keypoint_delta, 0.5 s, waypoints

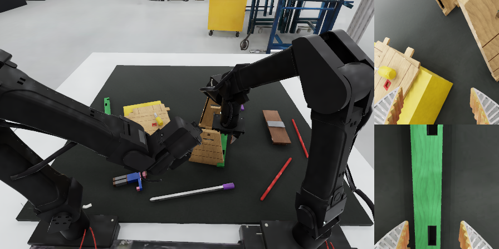R 137 504 509, 4 99 11, 98 -1 -21, 35. L -29 424 426, 19 50 84, 62 61 -50, 49. Camera 563, 0 65 76, 100 0 0

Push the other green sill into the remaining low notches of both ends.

R496491504495499506503500503 L453461560484519486469547476
